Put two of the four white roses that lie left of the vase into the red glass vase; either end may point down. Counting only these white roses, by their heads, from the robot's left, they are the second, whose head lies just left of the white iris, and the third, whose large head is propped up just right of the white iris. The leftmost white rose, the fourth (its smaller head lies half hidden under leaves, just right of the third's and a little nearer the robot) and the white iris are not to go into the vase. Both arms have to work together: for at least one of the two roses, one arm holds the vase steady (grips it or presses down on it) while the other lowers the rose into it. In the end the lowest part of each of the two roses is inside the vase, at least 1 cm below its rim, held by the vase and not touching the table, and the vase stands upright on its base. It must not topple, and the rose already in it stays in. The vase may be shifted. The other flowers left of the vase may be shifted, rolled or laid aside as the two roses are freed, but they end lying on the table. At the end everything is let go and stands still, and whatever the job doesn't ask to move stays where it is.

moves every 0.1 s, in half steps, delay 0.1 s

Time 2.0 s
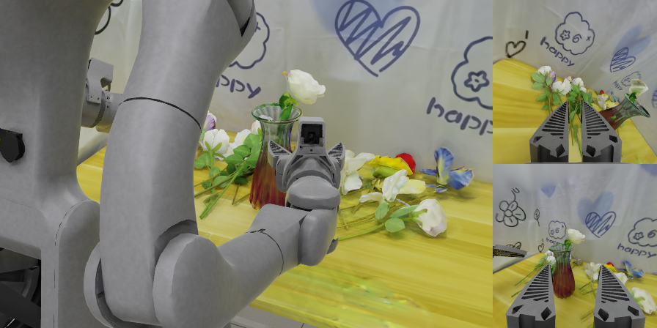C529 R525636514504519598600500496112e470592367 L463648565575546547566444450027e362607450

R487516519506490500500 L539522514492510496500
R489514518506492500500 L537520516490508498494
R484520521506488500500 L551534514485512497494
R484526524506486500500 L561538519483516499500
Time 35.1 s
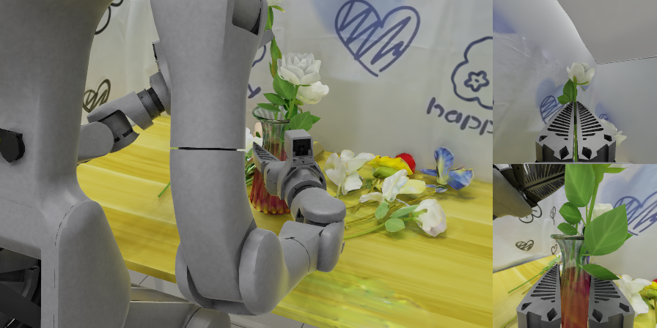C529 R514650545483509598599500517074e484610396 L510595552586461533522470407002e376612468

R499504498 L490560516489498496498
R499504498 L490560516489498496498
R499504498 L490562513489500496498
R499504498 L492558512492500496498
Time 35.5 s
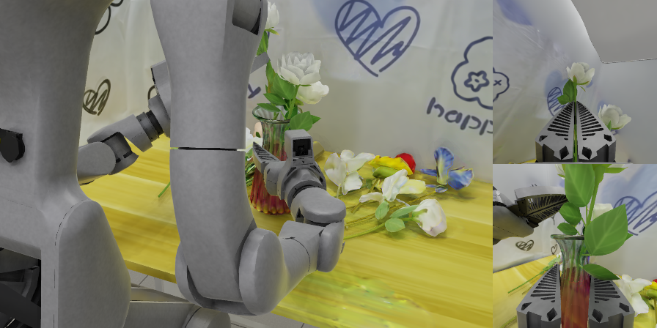C529 R514650545483509598599500517074e484610396 L508609554585463536522462410002e379612469

R499504498 L495548507495498497498
R499504498 L498536501
R499504498 L502528499
R499504498 L500522500
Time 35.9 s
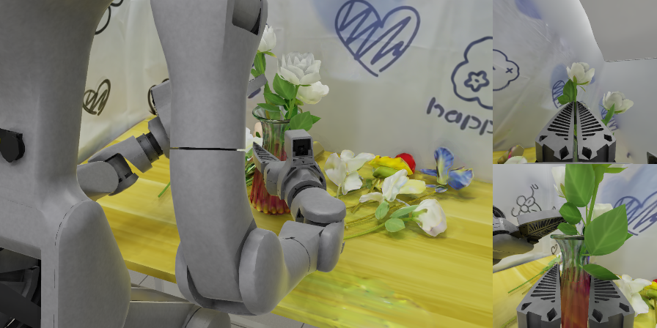C529 R514650545483509598599500517074e484610396 L508618554585463537522460411002e382612471

R499504498 L500510503
R499504498 L500508503
R499504498 L500508503
R499504498 L500508503
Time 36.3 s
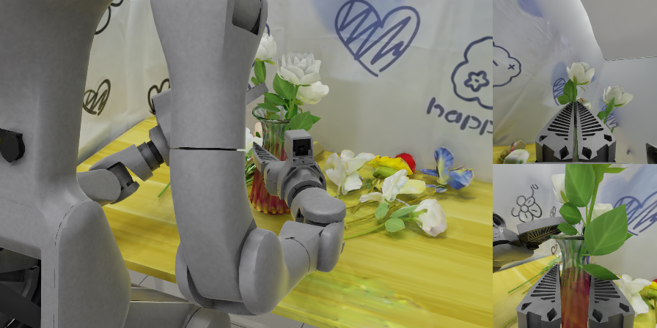C529 R514650545483509598599500517074e484610396 L508622553585463537522460411002e385612472

R499504498 L500504503
R499504498 L501506502
R499504498 L501506502
R499504498 L500506503
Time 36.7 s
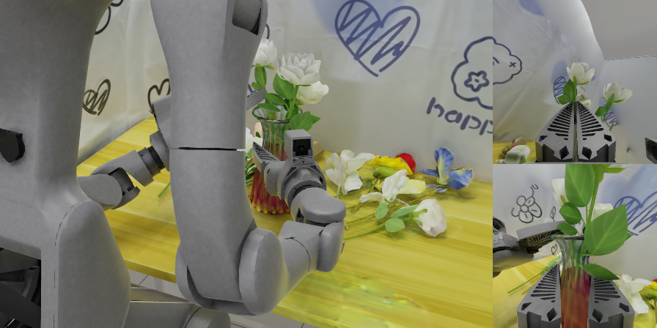C529 R514650545483509598599500517074e484610396 L508624552585463537522460411002e386612473

R499504498 L498500504
R499504498 L500496506
R499504498 L500494506
R499504498 L500494506
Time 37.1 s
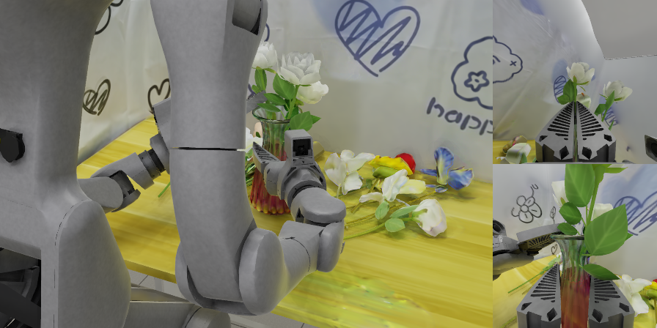C529 R514650545483509598599500517074e484610396 L508624552585463537522460411002e386612473

R499504498 L498496504
R499504498 L498496504
R499504498 L500496503
R499504498
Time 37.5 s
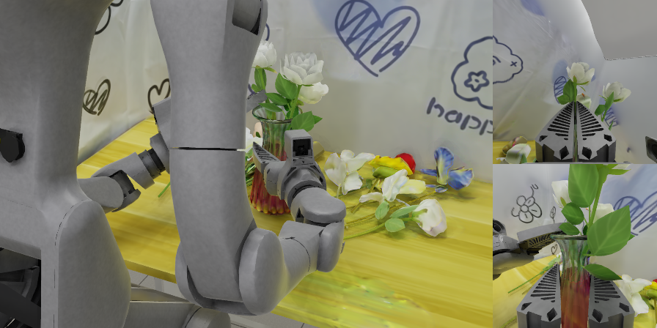C529 R514650545483509598599500517074e484610396 L508624552585462538522460411002e386612473

R499504498
R499504498
R499504498 L500498500500500500516
R499504498 L500500500500500500516
R499504498 L500502500498502501513
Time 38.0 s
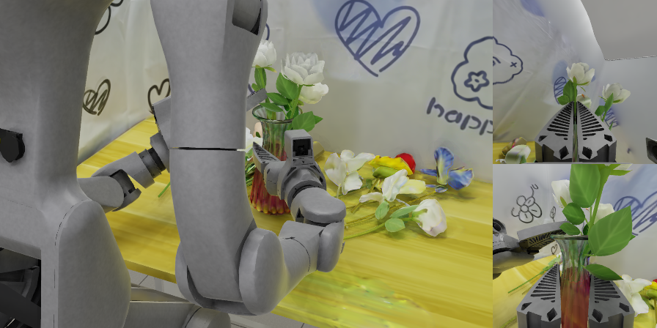C529 R514650545483509598599500517074e484610396 L508623553584462538522460411015e386612473

R499504498
R499504498
R499504498 L499504498
R499504498
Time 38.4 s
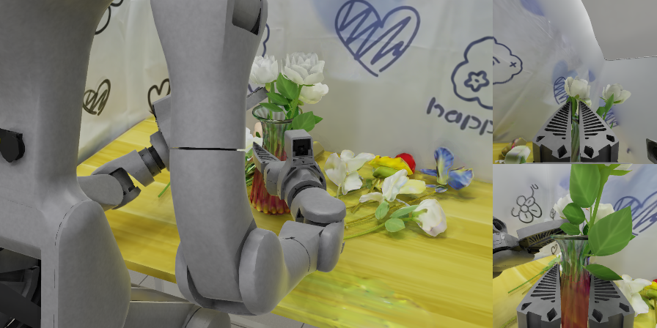C529 R514650545483509598599500517074e484610396 L508623553585462537521460411017e385612473

R499504498 L478502490500500500505
R499504498 L460502481499500498505
R499504498499498498519 L443504473500500500510
R499504498499498498519 L439504468503498503508
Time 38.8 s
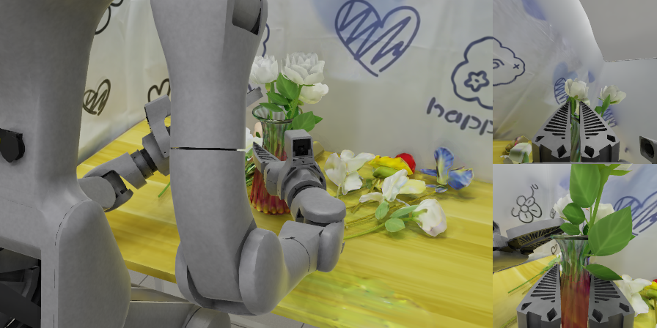C529 R514651545483510598598500517085e484609395 L500623549584462538522460411025e379612467

R505500478500500500516 L439502465506494510510
R509498458500500500506 L440500464510490518506
R515494437503500500510 L449500465515488521508
R517492428503500500508 L459502467515488521506
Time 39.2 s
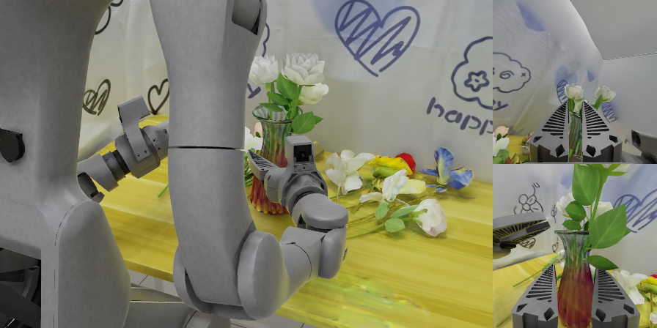C529 R514652538482510598598500518097e484608392 L490623544585468541531468410034e370610458

R515494435500500500505 L470500473513488518500
R513494439500500500508 L471498475513490518506
R513492441503500500508 L472496476511490517506
R513494450503500500505 L475496480510490515500
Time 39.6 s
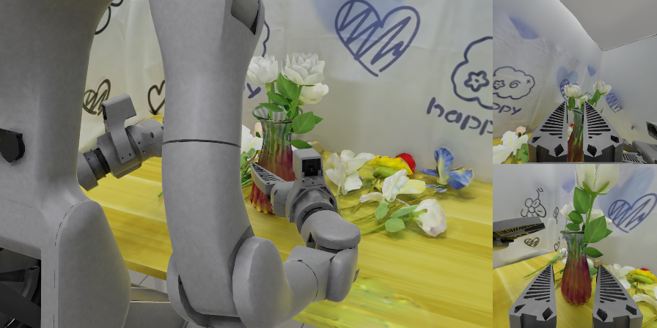C529 R516651526482510598598500518107e483606384 L484622540585475545542481411042e362607449

R512496461 L480498483509492511500
R511494470 L480498483509494511505
R511492475 L481498484510494512505
R510492481 L483496486508494512500
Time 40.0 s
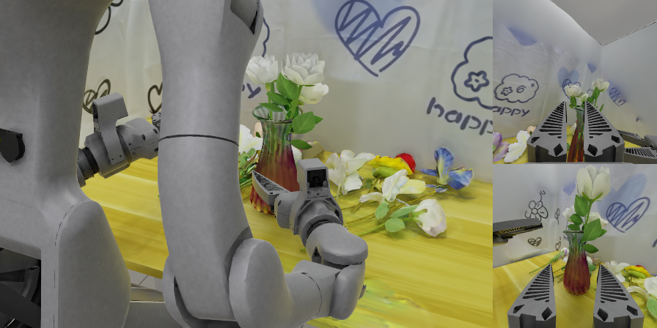C529 R517652520482511598598500518108e483604381 L481622537585479549547490413046e359604443

R510492484 L485498489506494510500
R510490487 L488500489505496509500
R509492492 L494500492504498505500
R507492496 L494500492504498505500e503494482
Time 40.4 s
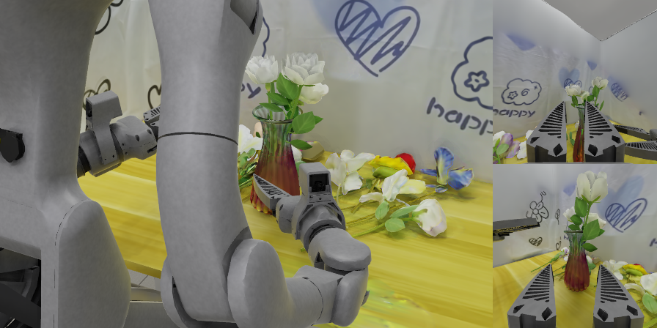C529 R518652517482511598598500518108e483603379 L478622536584481551551495414046e357602438

R507490499 L492500494505496506500
R507490499 L492498491505496506500
R507490499 L494496492504496505500
R508490501 L496496495
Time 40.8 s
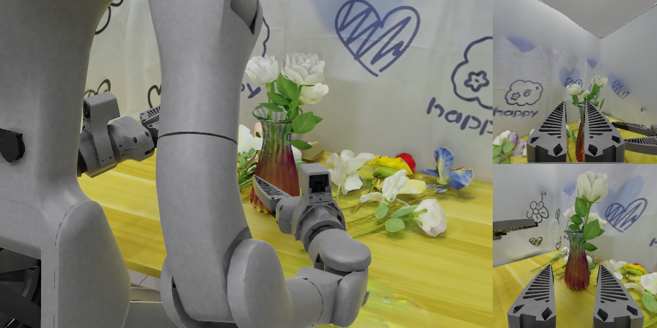C529 R518652517482510598598500518108e483603379 L477622534583483552553499415046e357601436

R506492500
R503496500
hold
hold
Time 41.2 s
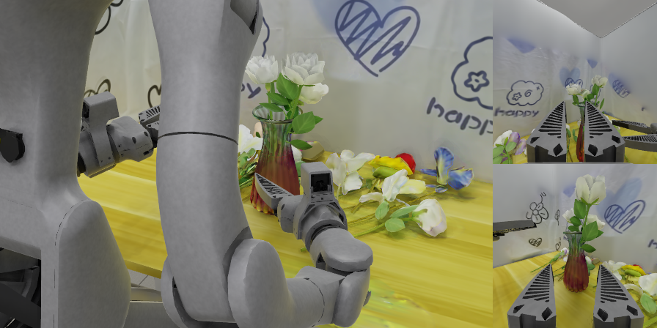C529 R518651517482510598598500518108e483603379 L476622534583483553553499415046e357600435

hold
hold
hold
hold
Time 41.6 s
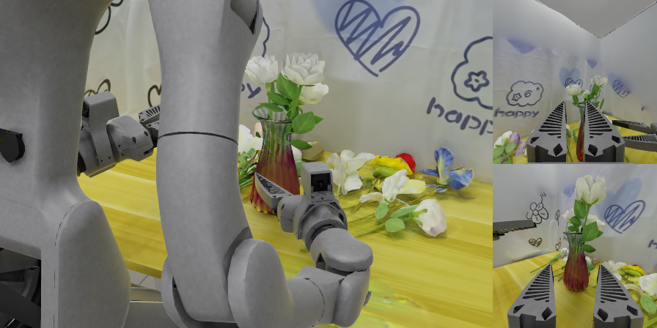C529 R518651517482510598598500518108e483603379 L476621534583483553553500415046e357600435

hold
hold
hold
hold
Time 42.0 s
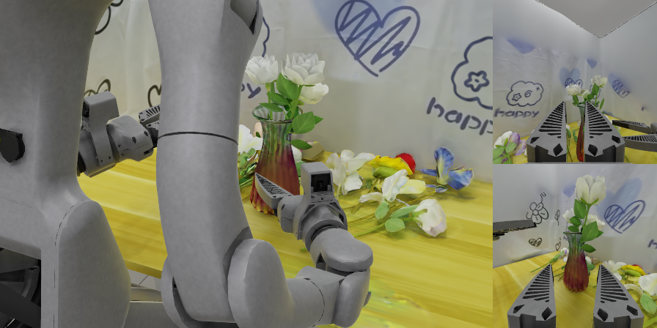C529 R518651517482510598598500518108e483603379 L476621534583483553553500415046e357600435

hold
hold
hold
hold
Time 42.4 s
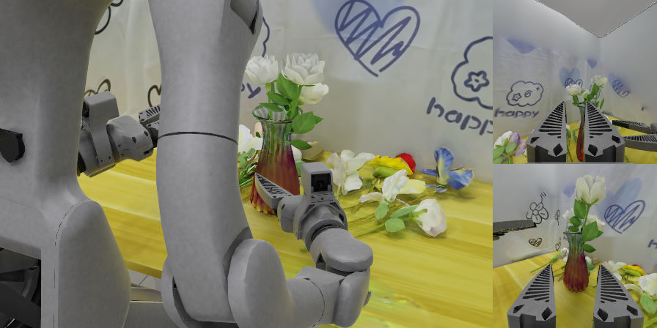C529 R518651517482510598598500518108e483603379 L476621534583483553553500415046e357600435

done
